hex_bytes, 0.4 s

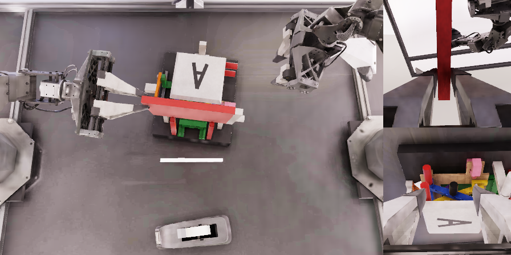R 181 622 318, -35 94 5, -14 0 -99, 45. L -78 560 220, 99 1 -12, 12 -20 97, 12. Camera 798, 1 96 30, 100 -1 0

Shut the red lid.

7FC7F18018008008003FC8109AD80181580550AD06
